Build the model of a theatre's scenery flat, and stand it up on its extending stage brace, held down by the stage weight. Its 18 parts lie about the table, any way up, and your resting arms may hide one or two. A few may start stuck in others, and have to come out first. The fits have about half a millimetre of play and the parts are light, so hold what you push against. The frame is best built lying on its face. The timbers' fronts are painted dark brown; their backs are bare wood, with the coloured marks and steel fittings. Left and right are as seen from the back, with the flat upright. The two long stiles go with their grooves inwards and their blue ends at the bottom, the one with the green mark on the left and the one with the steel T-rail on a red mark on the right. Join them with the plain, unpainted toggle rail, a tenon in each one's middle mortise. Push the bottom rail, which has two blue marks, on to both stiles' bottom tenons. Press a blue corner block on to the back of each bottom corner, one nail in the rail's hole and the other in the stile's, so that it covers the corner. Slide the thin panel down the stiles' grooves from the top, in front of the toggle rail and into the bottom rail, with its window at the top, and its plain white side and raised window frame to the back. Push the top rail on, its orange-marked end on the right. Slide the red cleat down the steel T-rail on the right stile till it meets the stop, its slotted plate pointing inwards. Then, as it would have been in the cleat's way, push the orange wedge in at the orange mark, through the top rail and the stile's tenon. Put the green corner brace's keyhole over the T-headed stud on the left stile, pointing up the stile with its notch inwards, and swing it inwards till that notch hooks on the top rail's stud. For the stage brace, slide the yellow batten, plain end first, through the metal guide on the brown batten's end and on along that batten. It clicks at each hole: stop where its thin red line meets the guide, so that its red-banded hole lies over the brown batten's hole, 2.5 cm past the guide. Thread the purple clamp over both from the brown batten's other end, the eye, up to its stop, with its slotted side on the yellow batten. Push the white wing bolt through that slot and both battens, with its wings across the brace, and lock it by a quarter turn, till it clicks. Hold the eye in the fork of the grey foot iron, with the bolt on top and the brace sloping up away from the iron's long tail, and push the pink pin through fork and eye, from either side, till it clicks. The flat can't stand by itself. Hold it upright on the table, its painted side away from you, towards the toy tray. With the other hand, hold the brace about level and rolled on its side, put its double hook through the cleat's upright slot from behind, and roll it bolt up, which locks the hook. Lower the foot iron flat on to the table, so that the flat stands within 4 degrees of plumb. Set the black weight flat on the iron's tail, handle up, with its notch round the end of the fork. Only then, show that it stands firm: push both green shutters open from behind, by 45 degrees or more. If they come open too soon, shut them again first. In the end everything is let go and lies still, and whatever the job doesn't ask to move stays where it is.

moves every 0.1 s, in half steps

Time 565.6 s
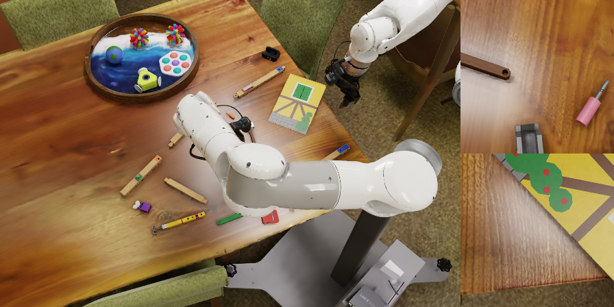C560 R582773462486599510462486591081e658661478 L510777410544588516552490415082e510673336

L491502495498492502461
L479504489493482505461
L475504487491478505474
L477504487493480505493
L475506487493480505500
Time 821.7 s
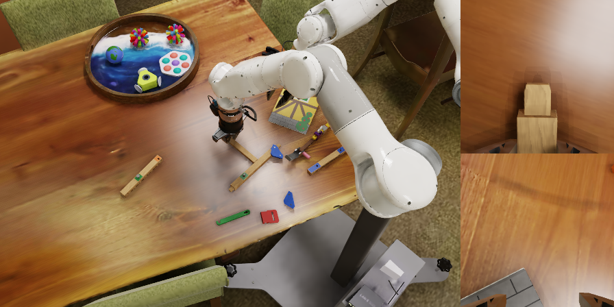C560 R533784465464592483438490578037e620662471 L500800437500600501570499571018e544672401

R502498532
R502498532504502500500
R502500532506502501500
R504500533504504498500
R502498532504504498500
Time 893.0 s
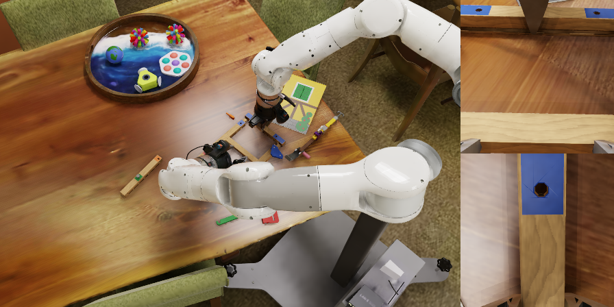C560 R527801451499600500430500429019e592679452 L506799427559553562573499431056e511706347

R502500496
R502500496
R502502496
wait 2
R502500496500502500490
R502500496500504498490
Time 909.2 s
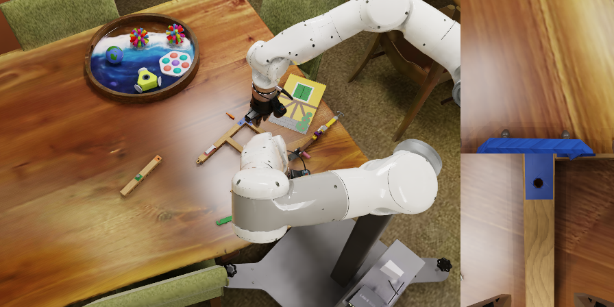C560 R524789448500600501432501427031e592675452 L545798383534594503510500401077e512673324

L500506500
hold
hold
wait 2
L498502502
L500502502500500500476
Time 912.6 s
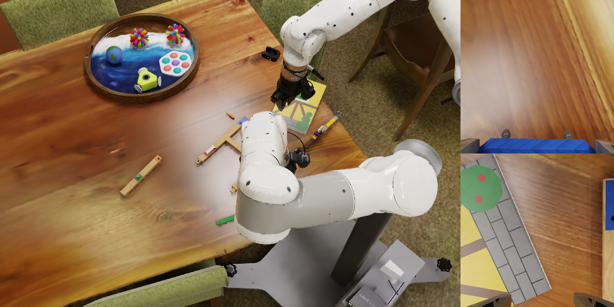C560 R544773454495600499428495430031e615660467 L542784390532595505501505400058e514667322

R561442477497496512500e593462531
R556444471498494514500e592468525
R548450468498494514500e582476518
R538458466499494512500e569484512
R527468475499494510500e551490508
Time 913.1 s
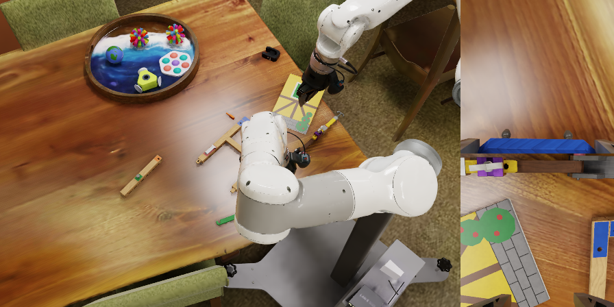C560 R556761447484599497432487428031e635654473 L542784390532595505501505400058e514667322

R516482484499496506500e532496504
R505492493e512498501
R498496498
hold
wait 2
L493500505502502502500e500498504
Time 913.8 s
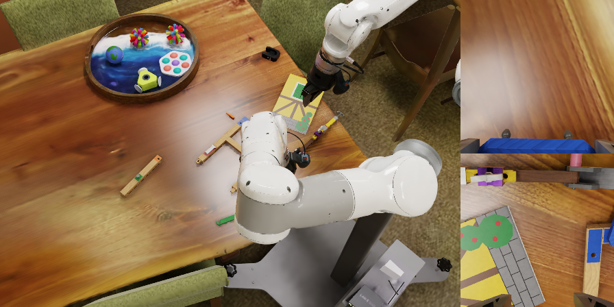C560 R558759446483598496433485427031e639653473 L542784390532595505501505400058e514667323

L476504517505506507500e499496512
L451508538512512516500e497492522
L431508556517518522500e496490530
L421504573521526525500e495490538
L413500588523534529500e494490546
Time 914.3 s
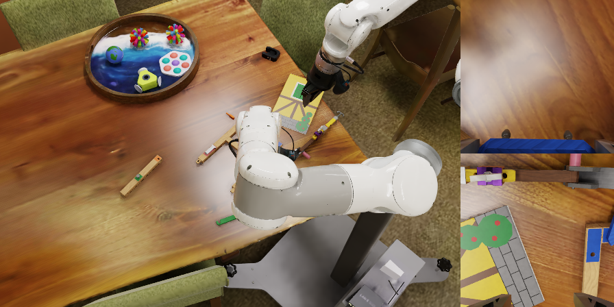C560 R558759446483598496433485427031e639653473 L526785403516598514481517403058e513665329

L413494600524540531500e496488552
L422486609524546531500e499486558
L434482611523550529500e501488561
L450478611521556527500e502490563
L467478607517558526500e504492565
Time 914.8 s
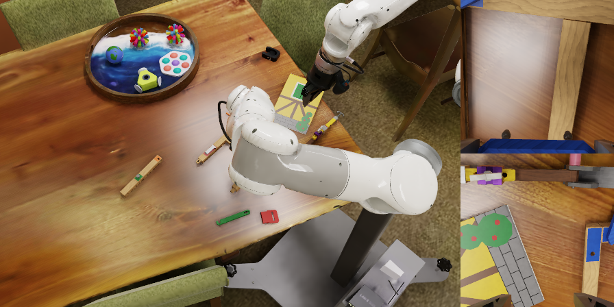C560 R558759446482598496433485427031e639653473 L509781430501595531435524428058e513662344

L482480599511558524500e508494567
L498486586506558521500e510498568
L503490575502556520500e512500564
L511494562498552518500e513502560
L512498550494546515500e513504556
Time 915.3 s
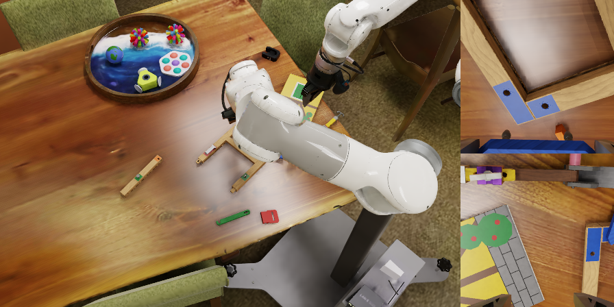C560 R558759446482598496433485427031e639653473 L509778449500595532405510471058e516661359

L511500540492540513500e514506550
L510500531493534511500e513506544
L509502525493526509500e512506536
L508502517493518505500e509506527
L507502511498510504500e504504515
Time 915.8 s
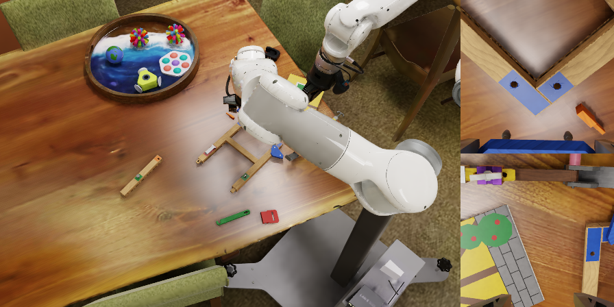C560 R558759446482598496433485427031e639653473 L511779454498597526400500495058e519662368

L503500506e501502506
L506502503
L506500503
L504500502
L504500502
L504500502
hold
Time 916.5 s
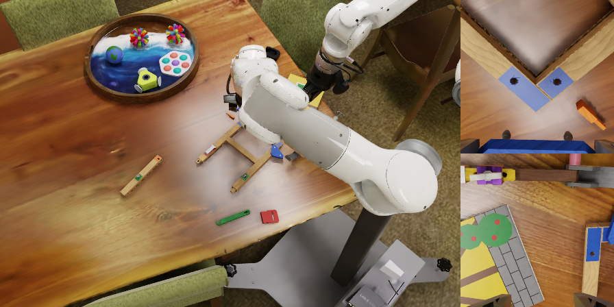C560 R558759446482598496433485427031e639653473 L511779455498597526400499496058e519662369

hold
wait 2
L500512500
L500522500
L498516498
L494514497
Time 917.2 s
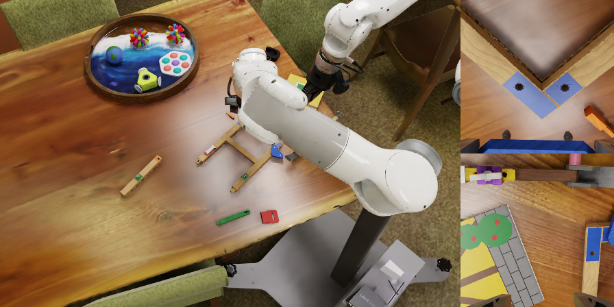C560 R558759446482598496433485427031e639653473 L512782455499597526400500496058e519664370

L494518497
L497522496
L494514497
L494510497
L494510497
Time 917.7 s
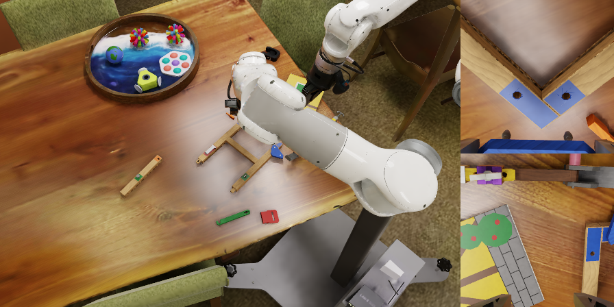C560 R558759446482598496433485427031e639653473 L512785455499597526400500496058e518665371

L494510497
L494508497
L494508497
L494510497
L494510497
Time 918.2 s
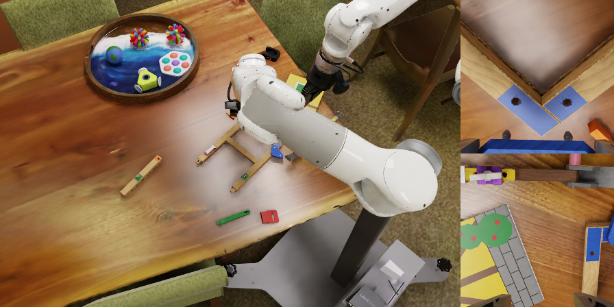C560 R558759446482598496433485427031e639653473 L512787455499597526400500496058e518667371

L494508497
L494508497
L494508497
L494508497
L494508497
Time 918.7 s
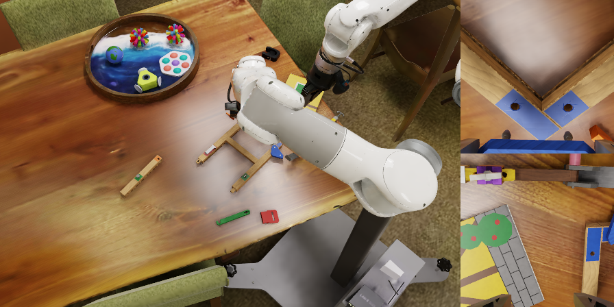C560 R558759446482598496433485427031e639653473 L512788456499597526400500496058e518668372

L494510497
L495510495
L495508495
L494508497
L494510497
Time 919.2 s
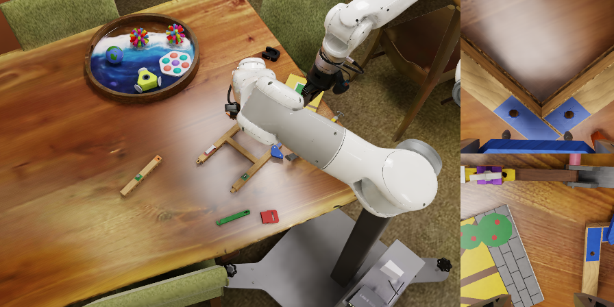C560 R558759446482598496433485427031e639653473 L512790455499597526400500496058e518669372

L494508497
L494508497
L494508497
L497508496
L496506498
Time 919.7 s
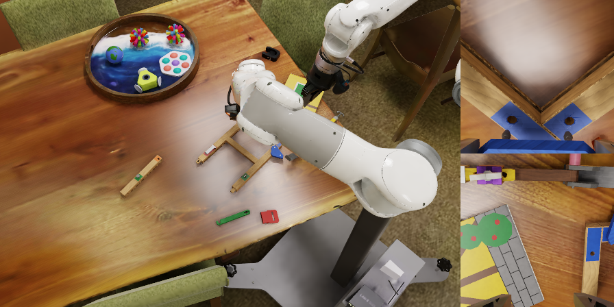C560 R558759446482598496433485427031e639653473 L512792455499597526400500496058e518670373

L496506498
L494506497
L494504497
L494502497
L496500498
L496500498
L494502497
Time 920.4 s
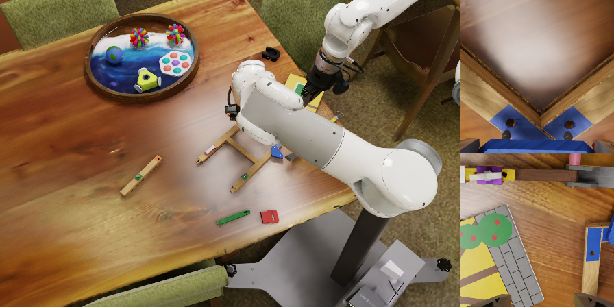C560 R558759446482598496433485427031e639653473 L511792455499597526400500496058e518670373

L496500498
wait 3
L500502500
hold
L500504500500502498500
L500506500
L500508500
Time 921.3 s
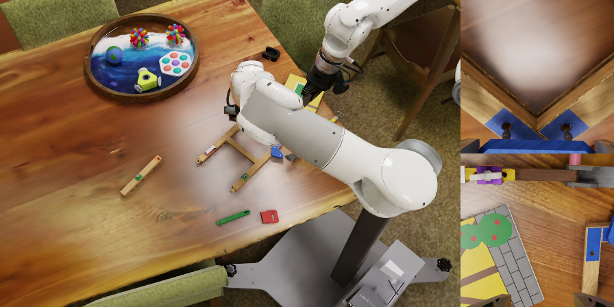C560 R558759446482598496433485427031e639653473 L511793455499597526400500496058e518670373

L502508500
L502508500
L500508500
L500508500
L500508500
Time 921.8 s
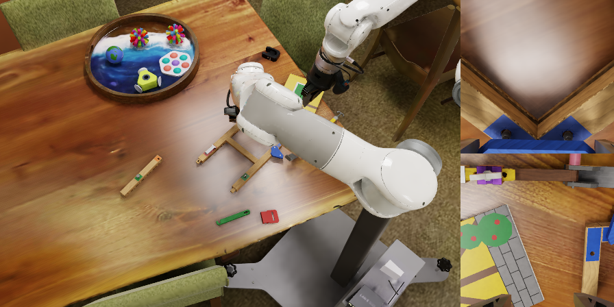C560 R558759446482598496433485427031e639653473 L511794455499597526400500496058e518671373

L500508500
L500508500
L500510500
L502510500
L502508500
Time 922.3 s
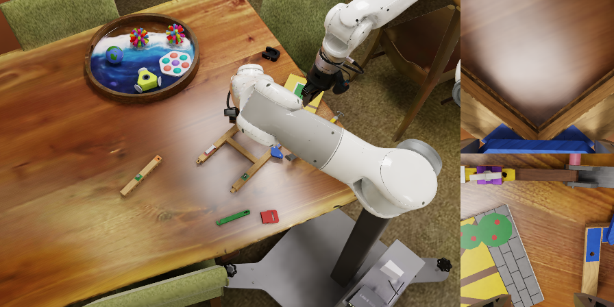C560 R558759446482598496433485427031e639653473 L511796455499597526400500496058e518672374

L500508500
L500508500
L500508500
L500508500
L500508500
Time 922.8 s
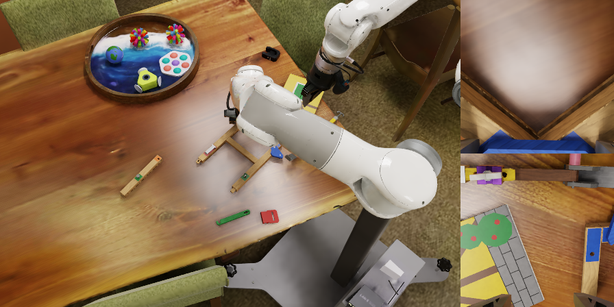C560 R558759446482598496433485427031e639653473 L511797455499597526400500496058e518673374

L500506500
L502506500
L502506498
L502504498
L502504498
L502504498
L502504498
L500500500
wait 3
L500500500500500500514
L500500500500500500505
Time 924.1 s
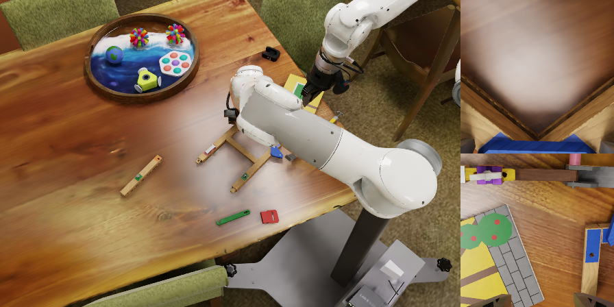C560 R558759446482598496433485427031e639653473 L511798455499597526400500496062e518674374

hold
hold
hold
hold
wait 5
R500490500500500500514 L500482496
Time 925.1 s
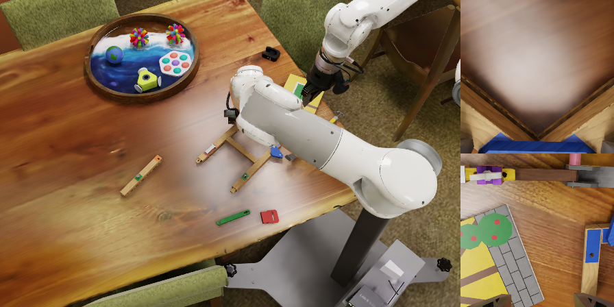C560 R558759446482598496433485427034e639653473 L511797455499597526400500496064e518673374

R500480500500500500514 L501464492
R500484500500500500508 L500464496502500500471
R500494502 L502478498502500500471
L502486498500500500483
L502486500
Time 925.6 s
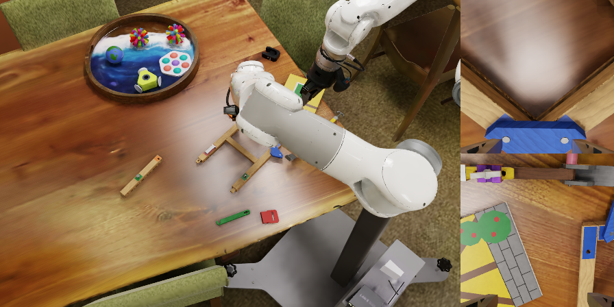C560 R557757446482598496433485427045e640652473 L511791454499597526400500496035e518669371

L502486500
L502488500
L502488500
L504490500
L504490502
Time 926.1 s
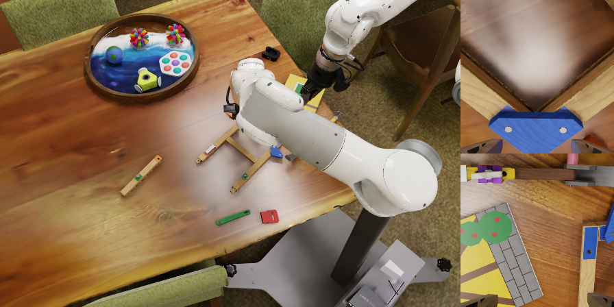C560 R558757446482598496433485427045e640652473 L511789454499597526400500496035e518667371

L502492502
L502492502
L502492500
L504492500
L504492500
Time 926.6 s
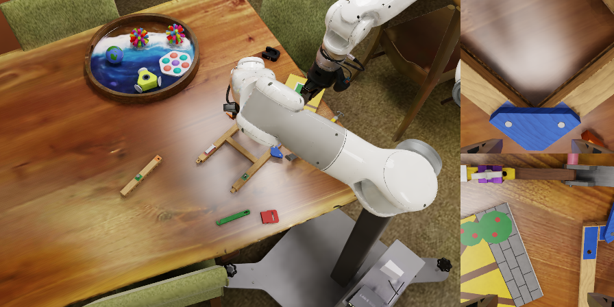C560 R558757446482598496433485427045e640652473 L511787453499597526400499496035e518666370

L504492500
L502492502
L502494502
L502494502
L504492500
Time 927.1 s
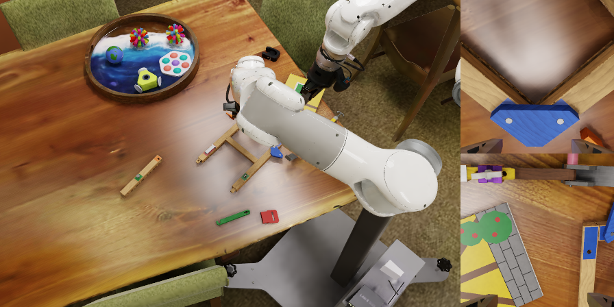C560 R558757446482598496433485427045e640652473 L511786453499597526400499496035e518666370

L504492500
L504492500
L502494502
L502496502
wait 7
L498500502502500500500e498502498
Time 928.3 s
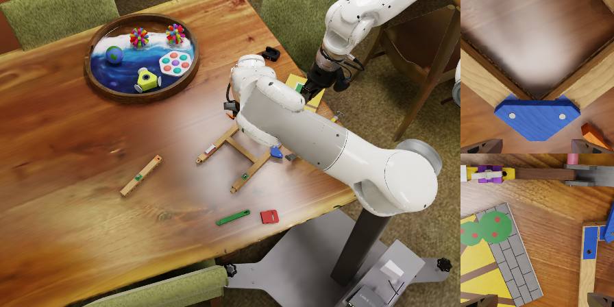C560 R558757446482598496433485427045e640652473 L511785453499596526400500496035e518665368

L485498506508502499500e493504489
L469498510514504500500e489506478
L453500504520504500500e484510468
L448500500524508501500e481512457
L449502488524514499500e480516451
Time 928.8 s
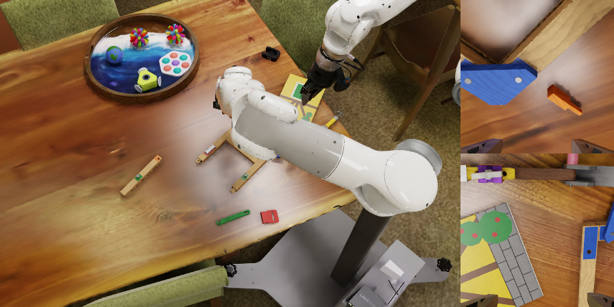C560 R558757446482598496433485427045e640652473 L503783457502590544400501504035e514667361

L456502477526520499500e478518445
L463504459526524499500e481520437
L481508439522528499500e484522434
L497514421518532498500e486522432
L515520405516538498500e490522432
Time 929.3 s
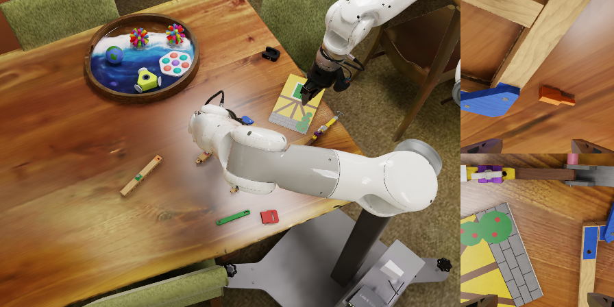C560 R558757446482598496433485427045e640652473 L499782445518577561405498531035e510672345

L530528389513540495500e494524435
L537530378507538495500e497522439
L543530376502536496500e501520444
L546528385502534496500e502518450
L544524401501528494500e503516460
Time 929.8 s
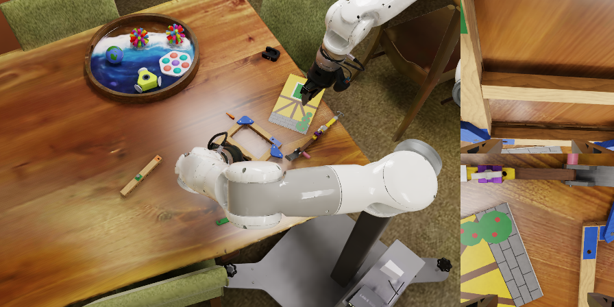C560 R558757446482598496433485427045e640652473 L510787417542571556421498562035e510676331

L534522419498520496500e503512472
L518514448498512498500e502506484
L507508477e501504494
L499504494
L498504498
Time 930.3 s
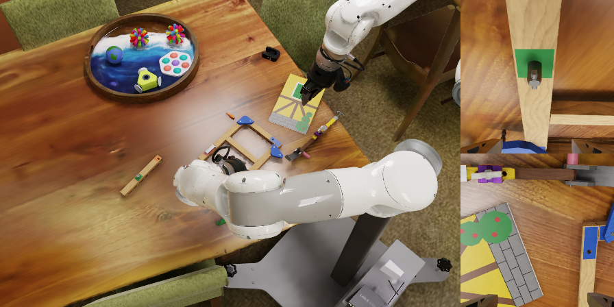C560 R558757446482598496433485427045e639652473 L514789408547571552426500567035e510678327

L500504498
hold
L500502498
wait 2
R496504500502502500500e492500499
R482514498504506498500e470502494
R466530494508510497500e439504489
R453546488514514498500e416510480
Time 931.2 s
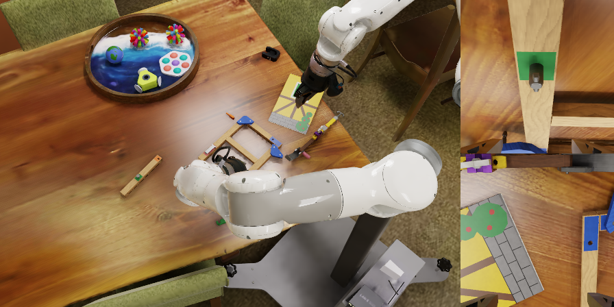C560 R553761446483599502429489431045e631653471 L514789408548571552426500567035e510678327

R446556477516516498500e399520472
R444562461516516498500e390528462
R446564449514516500500e389536452
R452562434512516501500e398542445
R460558429512514501500e408546445
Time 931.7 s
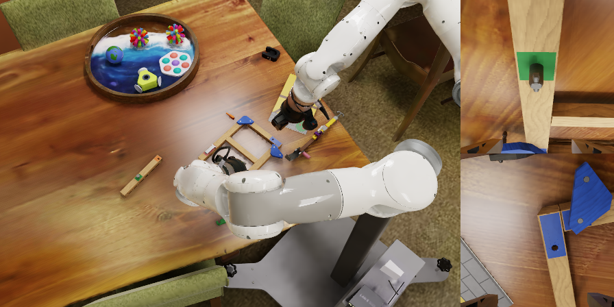C560 R540775436485597517419498441045e607660461 L514789408548571552426500567035e510678327

R472550428510510501500e426544447
R481536441506508503500e447534457
R490522463502506502500e471520472
R496508485e487508488
R498502496
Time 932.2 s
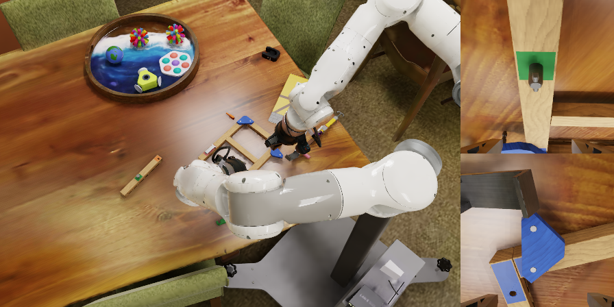C560 R536783424485596523416499446045e595667452 L514789408547571552426500567035e510678327

hold
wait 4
R498512500 L504510502
R498522504 L507520507
R499516506 L507516505
R497514506 L505514509
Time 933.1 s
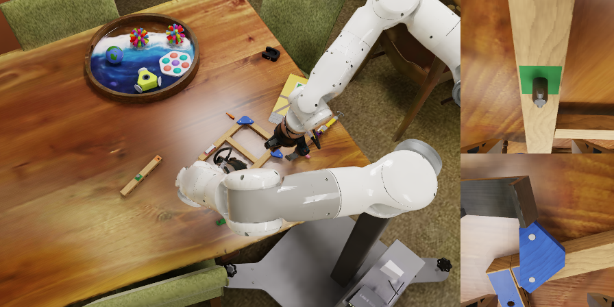C560 R536785424485596522416499446045e594668452 L515792408547571552426500567035e510679329

R495518505 L505518511
R497518506 L507516507
R497516506 L503508506
R497518506 L503506506
R499514506 L503504506
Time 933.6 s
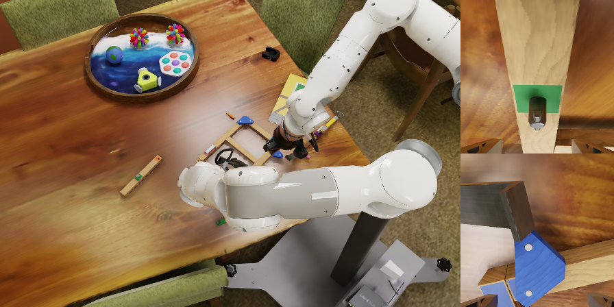C560 R535790424485596522416499446045e593671452 L516795410547571552426500568035e509681331

R499508506 L503504504
R497506506 L501504506
R498508504 L503506506
R498508504 L503504506
R497508506 L503504504
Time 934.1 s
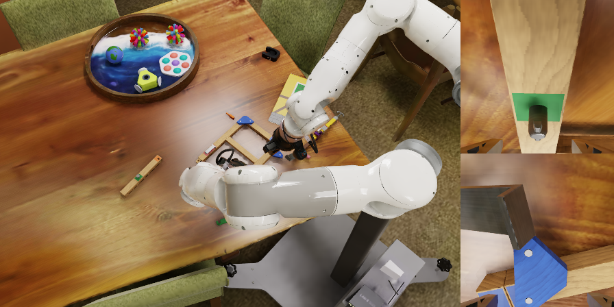C560 R535791425485596522416499446045e593672452 L516797410547571552426500567035e509681332

R497506506 L503506506
R498508504 L503506506
R498508504 L503504506
R499508506 L503504506
R499506506 L505504507
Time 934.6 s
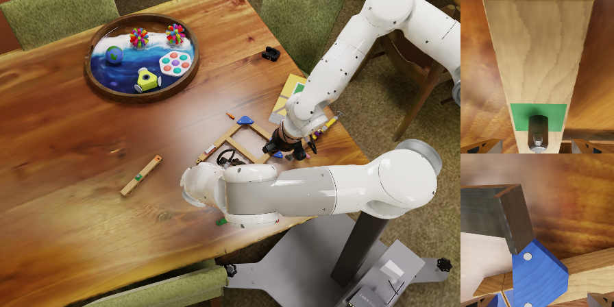C560 R535793425485596522416499446045e592673452 L517798411547571552426500568035e509682333

R500508504 L505504507
R498508504 L505504507
R497508506 L505506507
R497506506 L503504508
R500504504 L503502506
